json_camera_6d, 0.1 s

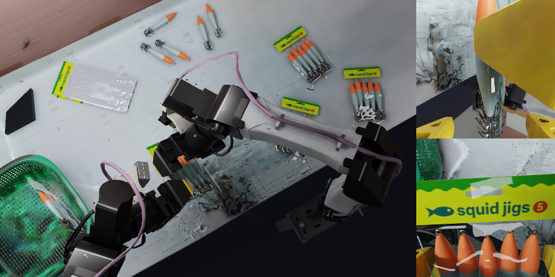R -59 48 904, -44 52 73, 69 -32 65, 90. L -54 118 866, 70 -29 66, 46 -53 -72, 58. Camera 1059, 0 -26 -97
{"right": {"position": [-0.059, 0.048, 0.904], "rotation": [-0.574, -0.790, 0.215, 0.688, -0.323, 0.650], "gripper": 0.090}, "left": {"position": [-0.054, 0.118, 0.866], "rotation": [-0.554, -0.800, 0.232, 0.458, -0.525, -0.717], "gripper": 0.058}}

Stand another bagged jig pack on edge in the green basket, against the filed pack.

{"right": {"position": [-0.059, 0.048, 0.904], "rotation": [-0.574, -0.790, 0.215, 0.688, -0.323, 0.650], "gripper": 0.074}, "left": {"position": [-0.055, 0.112, 0.871], "rotation": [-0.568, -0.797, 0.205, 0.454, -0.512, -0.729], "gripper": 0.058}}
